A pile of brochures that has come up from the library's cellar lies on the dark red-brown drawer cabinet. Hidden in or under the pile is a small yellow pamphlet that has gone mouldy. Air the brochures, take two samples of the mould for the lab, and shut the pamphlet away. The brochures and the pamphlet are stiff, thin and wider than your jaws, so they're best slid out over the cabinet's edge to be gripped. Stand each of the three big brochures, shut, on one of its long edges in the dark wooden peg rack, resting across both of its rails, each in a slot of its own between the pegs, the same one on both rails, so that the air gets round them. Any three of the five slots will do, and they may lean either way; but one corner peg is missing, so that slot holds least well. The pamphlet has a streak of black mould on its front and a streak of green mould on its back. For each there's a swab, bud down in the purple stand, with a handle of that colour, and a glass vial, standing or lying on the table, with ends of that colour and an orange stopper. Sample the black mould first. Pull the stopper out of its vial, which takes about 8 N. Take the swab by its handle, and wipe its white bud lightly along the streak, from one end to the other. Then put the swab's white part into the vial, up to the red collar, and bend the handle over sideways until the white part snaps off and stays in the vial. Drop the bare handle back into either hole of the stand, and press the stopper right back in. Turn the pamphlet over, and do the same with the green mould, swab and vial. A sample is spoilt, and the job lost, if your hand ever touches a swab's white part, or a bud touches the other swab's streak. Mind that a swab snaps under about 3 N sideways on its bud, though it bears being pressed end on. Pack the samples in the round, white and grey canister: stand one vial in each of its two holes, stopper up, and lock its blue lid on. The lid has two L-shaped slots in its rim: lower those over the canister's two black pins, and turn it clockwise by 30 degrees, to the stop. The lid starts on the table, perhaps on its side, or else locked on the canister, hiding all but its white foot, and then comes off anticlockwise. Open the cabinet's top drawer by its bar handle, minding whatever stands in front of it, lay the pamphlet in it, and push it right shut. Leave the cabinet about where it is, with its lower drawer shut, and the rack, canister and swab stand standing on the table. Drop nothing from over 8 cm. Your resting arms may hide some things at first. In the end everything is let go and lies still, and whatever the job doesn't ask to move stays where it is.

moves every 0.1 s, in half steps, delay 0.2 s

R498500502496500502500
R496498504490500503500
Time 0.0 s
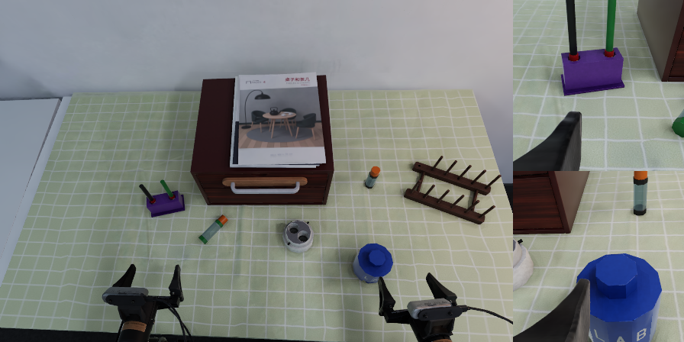C561 R563700292487537592599510510100 L425700300504532595600499496100

R491494513480500507500
R485486519472500510500
R479480527467502514500
R476480531463502516500
R470480538461504520500
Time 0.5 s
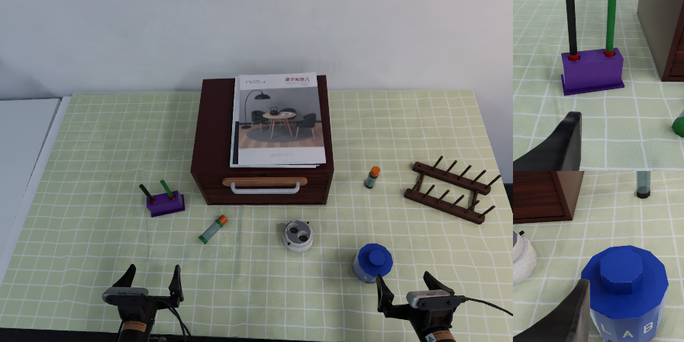C561 R562700294485548586598516508100 L425700300504532595600499496100

R464478542459506522500
R463476550461510524500
R461474556463514524500
R457472560465518524500
R453470563467520526500
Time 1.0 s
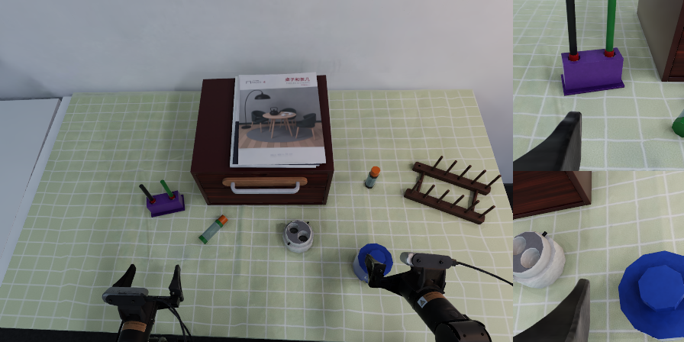C561 R555696302479568571595532498100 L425700300504532595600499496100

R454470565471524526500
R454470567473524524500
R469480548481518517500
R469480548483520515500
R463478552481522517500
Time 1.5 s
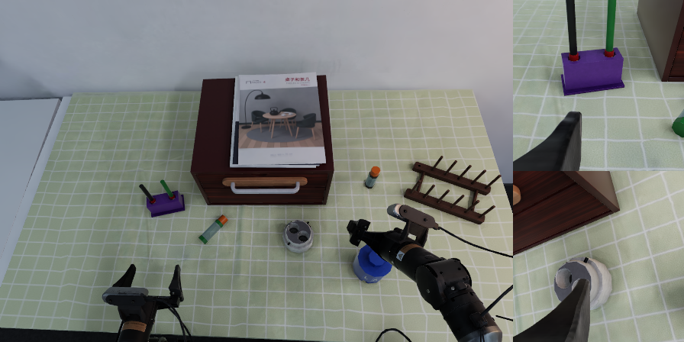C561 R546690315475578558586545476100 L425700300504532595600499496100

R468480544485520515500
R469478548485522515500
R463476554485524517500
R470480546487520515500
R467482548489522515500
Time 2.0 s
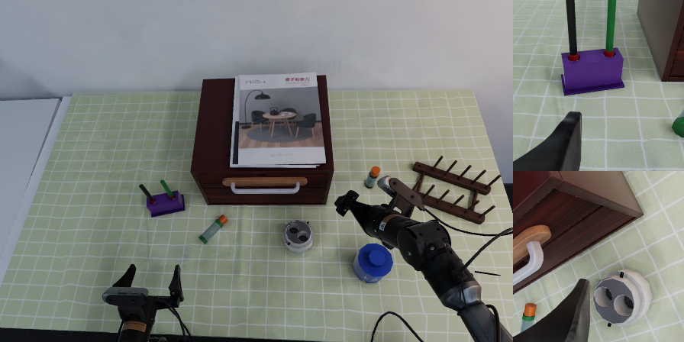C561 R539686326474581553575551458100 L425700300504532595600499496100

R461482554487524515500
R465484550489522513500
R465490554489524513500
R461494560489524513500
R459496560491524513500
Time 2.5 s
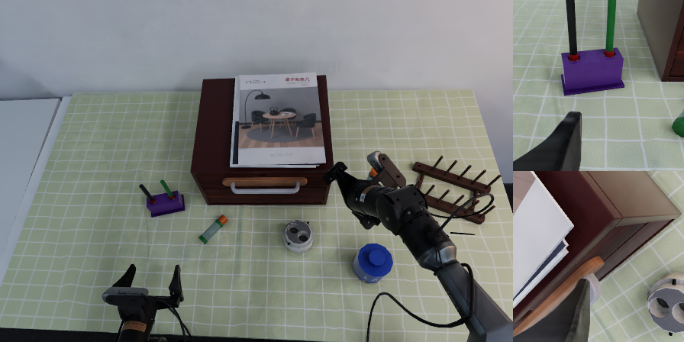C561 R531682337474582550561555442100 L425700300504532595600499496100

R463498554493522510500
R470500546494518508500
R476500537494516506500
R482500531496512504500
R485500525496510504500
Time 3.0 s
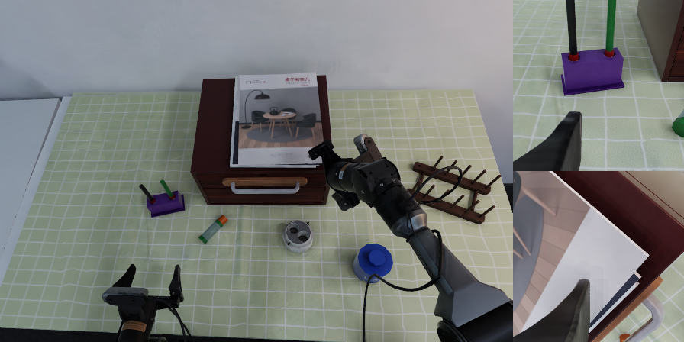C561 R523681348474583550546556431100 L425700300504532595600499496100

R487500521498508502500
R489500519498508502500
R491500517498506502500
R491500517498506502500
R491498517
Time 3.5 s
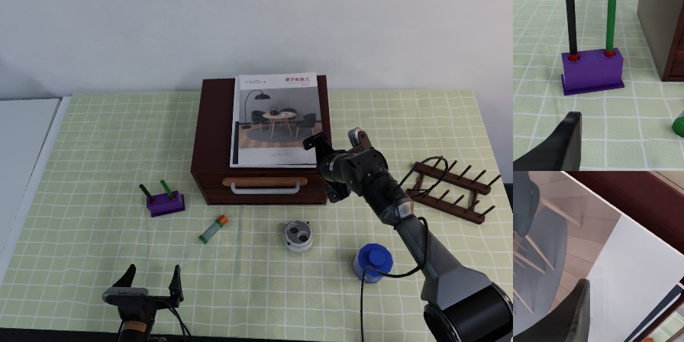C561 R520682353475583550539556427100 L425700300504532595600499496100

R493500512500504500500
R496500506
hold
hold
hold
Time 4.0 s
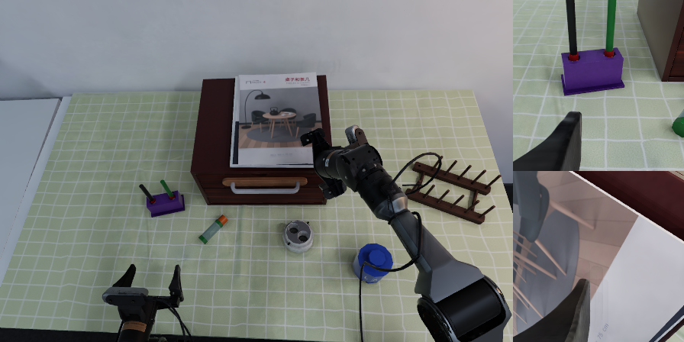C561 R518682355475583550536556425100 L425700300504532595600499496100

hold
hold
hold
hold
hold
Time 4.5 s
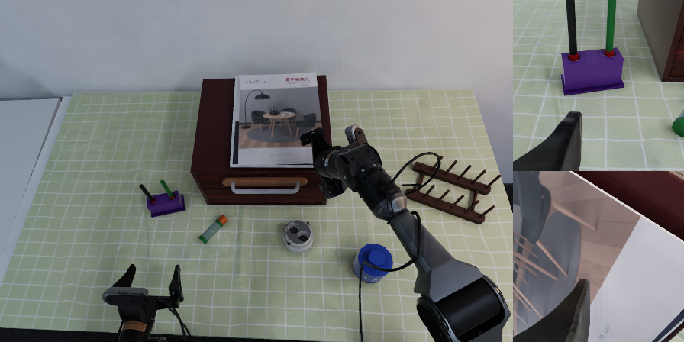C561 R518682355476583550536556426100 L425700300504532595600499496100

hold
R502504500
R502510500
R502524500
R502536500498500500500
R504546496494500498500
R506550492492500496500
R507552486488500495500
R511562481484500493500
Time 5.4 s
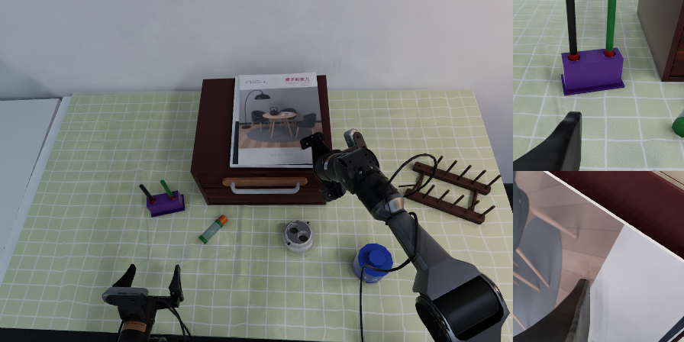C561 R519686355476584549537555425100 L425700300504532595600499496100

R513568477481500491500
R513574475479500491500
R513572473479500491500
R513570475479500491500
R514570465479500489500
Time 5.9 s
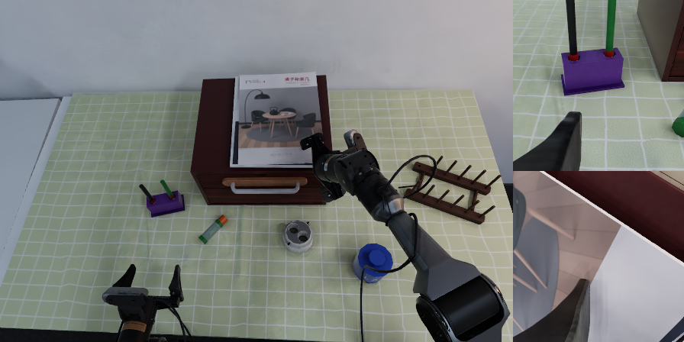C561 R519686355476583550537556425100 L425700300504532595600499496100

R514572455477500489500
R513572439475500489500
R514572425473500489500
R513572411473498487500
R513572405471498486500
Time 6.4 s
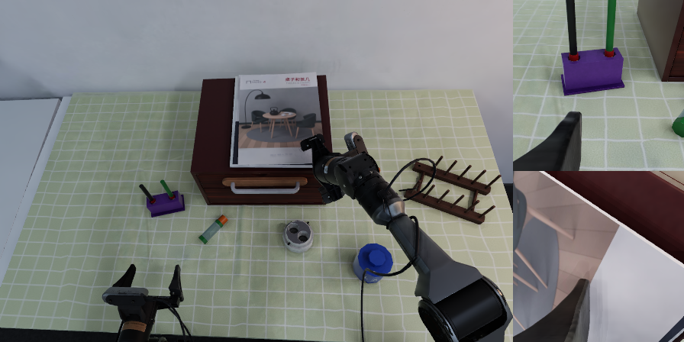C561 R519687354476582552535558426100 L425700300504532595600499496100

R513574403471498486500
R515574403469498486500
R515574407469498486500
R517576409469498484500
R518576421469498484500
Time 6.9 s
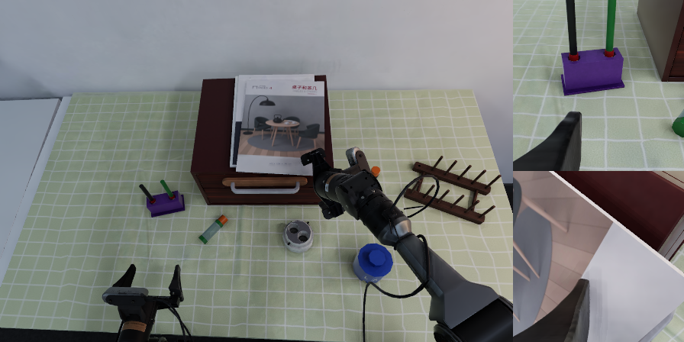C561 R518687344475582552535557426101 L425700300504532595600499496100

R518576431469498484500
R519572441471498484500
R519570445471498486500
R516548455477498487500
R514528463481498489500
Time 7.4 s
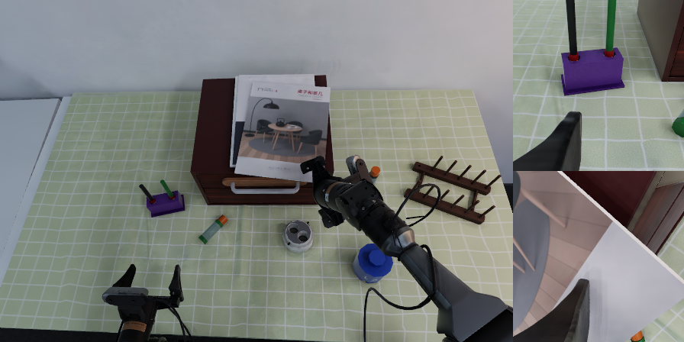C561 R518687340475582551535557426101 L425700300504532595600499496100

R511498473490498495500
R503468488500496500500
R498460494511496511500
R492454502521496523500
R488464503530496532500
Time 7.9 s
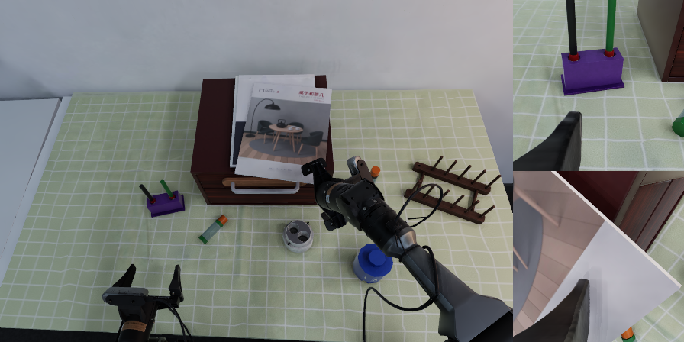C561 R518685338476584549536554424101 L425700300504532595600499496100

R490480501532498536500
R490490499536500538500
R490490499538504538500
R492488500542508534500
R492484500544510532500
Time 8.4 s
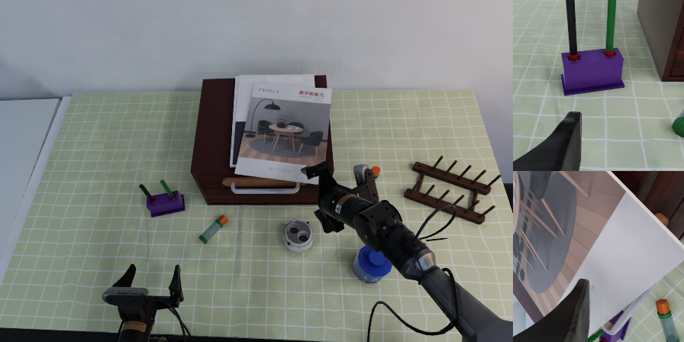C561 R516682337459567562524574437101 L425700300504532595600499496100

R492482498546512530500
R492482496546514530500
R496482498547518523500
R500484498547522517500
R502490498546526505470
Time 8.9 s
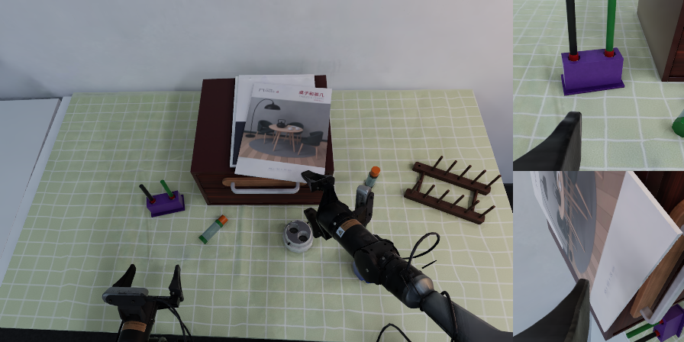C561 R513681336452537580503591459101 L425700300504532595600499496100

R506494498544530500470
R510496499542532492485
R512496499539532488500
R514498499529526488465
R516498497522522491465
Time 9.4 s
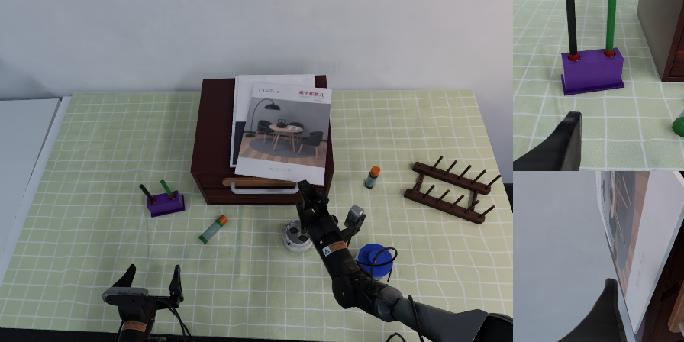C561 R510680335464509593495599489071 L425700300504532595600499496100

R514498499512514493480
R512498501508508496500
R510496501506506496500
R510496501504504498500
R508496502
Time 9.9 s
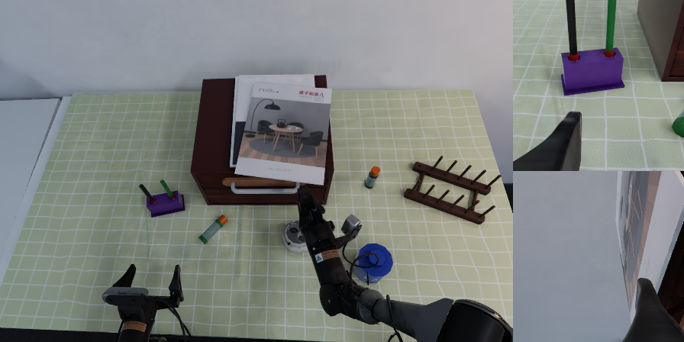C561 R510680335473500596499600500037 L425700300504532595600499496100

R510496501
R510496501
R508496502
R508496502
R510496501
R510496501
R510496501
R508496502
R508496502
R508498502
R508498502
R508498500
R508498500
R508498500
R508498502
R508498502
R508498500
R506498500
R508498500
R508498502
R511498513502506498500
R511500525502506498500
R511500545500508500500
R511500559500508500500
R503502556
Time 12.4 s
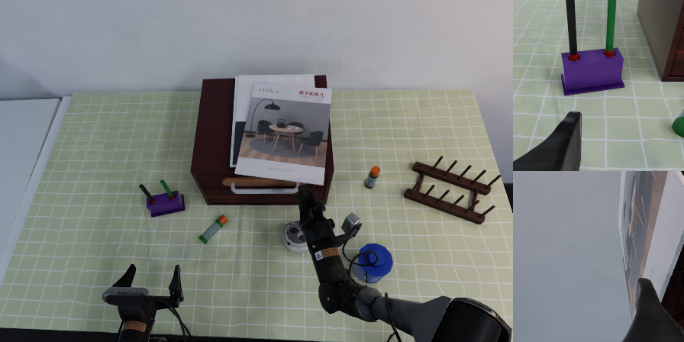C561 R511680337475499597499600501037 L425700300504532595600499496100

R499502546
R496504530
R497502520
R501502510500500498464
R502502506500500498464
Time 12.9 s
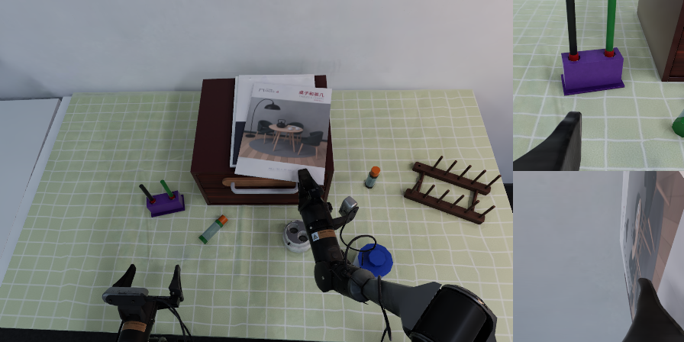C561 R511680347478499598499600501037 L425700300504532595600499496100

R502502504500500500480
R502504502
R502504502
R502504502
R502504502
R502502502
R504496502
R504488502
R506464500
R506440500
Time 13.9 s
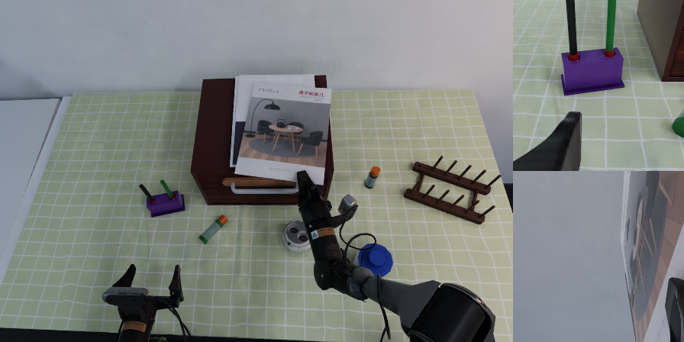C561 R511680347478499597499600501003 L425700300504532595600499496100

R526422495500506494498
R545408489501512488498
R569410486503516484498
R585420485503518482498
R589430485503518480498
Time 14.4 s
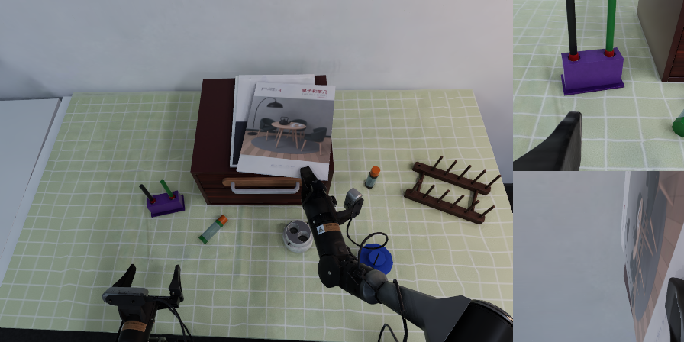C561 R514672346479505598504600496003 L425700300504532595600499496100

R591442481501516478498
R593448479499516478498
R593452479499516478498
R567462484501512484498
R567464484503510482498
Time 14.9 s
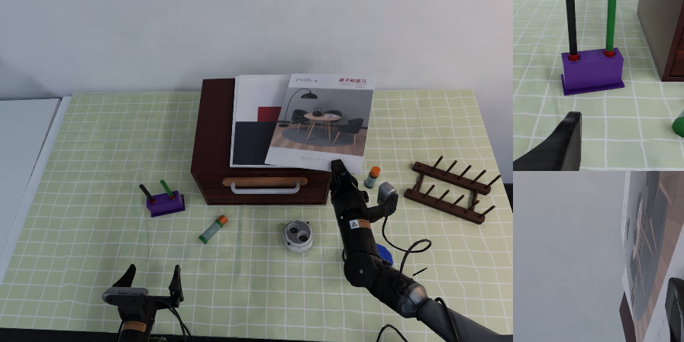C561 R530661343489509599517598493003 L425700300504532595600499496100

R575462482503510480498
R583460479503512478498
R589466477509512473498
R591474475512510467498
R565482480513506473498
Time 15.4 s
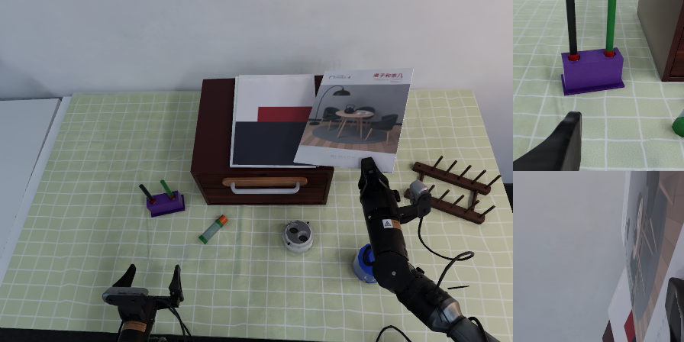C561 R544656340497511599529595490003 L425700300504532595600499496100

R561486481514504467498
R567490480518504463498
R581494477518506457498
R585492475516508455498
R583492473511508453498
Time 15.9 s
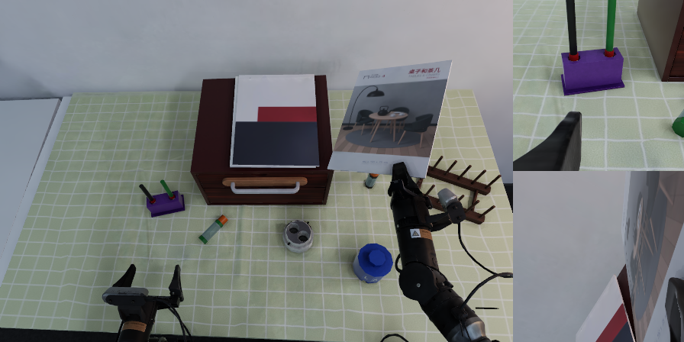C561 R560657337503506600550586494003 L425700300504532595600499496100

R583490473507510454498
R583492473503510454498
R581490473499512454498
R579490474496512456498
R577490476492512456498
